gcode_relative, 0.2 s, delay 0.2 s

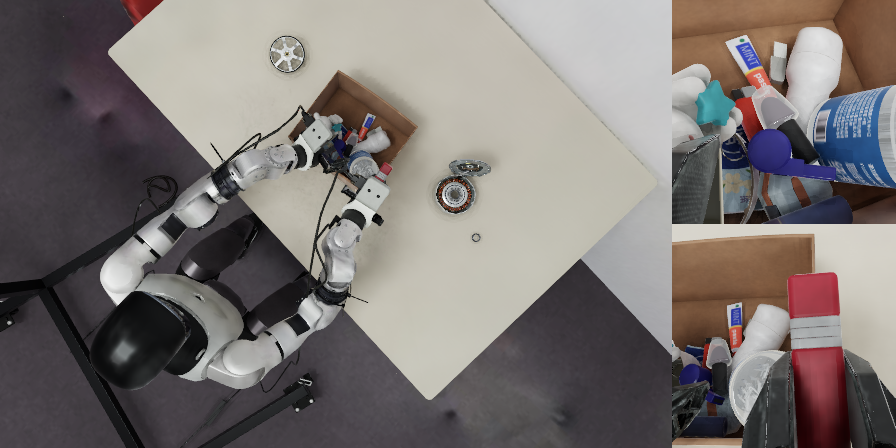R 453 -138 189, 88 8 -47, 6 -100 -5, 21. L 472 -16 118, 68 -40 -61, -34 -91 22, 76. Camera 295 -150 1186, 4 3 -100, 60 -80 0

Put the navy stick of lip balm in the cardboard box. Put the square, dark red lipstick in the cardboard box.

T1 G91 G1 X8.2 Y24.8 Z-5.1 A0.4 B1.2 C1.0 S0.0
T2 G91 G1 X-9.5 Y24.5 Z8.6 A0.2 B-3.0 C-0.3 S76.5
